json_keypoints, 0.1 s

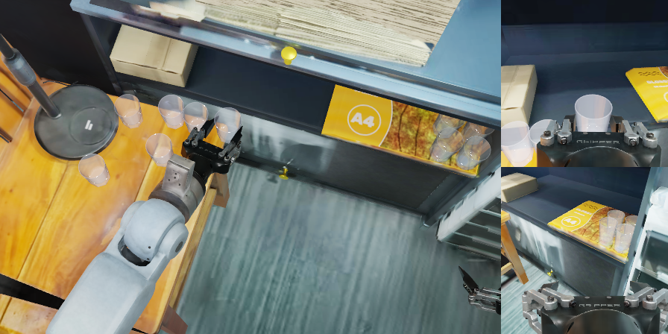R 295 -339 128, 78 19 -60, 26 -97 2, 104. L 585 86 112, 77 -43 -48, -49 -87 0, 48. Camera 124 84 1196, 33 -3 -95, -9 -100 0
{"right": {"points": [201.9, -362.5, 199.7, 279.4, -279.7, 126.5, 311.2, -399.1, 129.5]}, "left": {"points": [493.0, 137.8, 169.4, 568.5, 56.7, 112.2, 601.8, 116.1, 112.5]}}

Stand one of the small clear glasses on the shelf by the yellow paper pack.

{"left": {"points": [513.9, 112.9, 155.8, 591.4, 37.0, 98.8, 617.2, 79.4, 99.0]}}
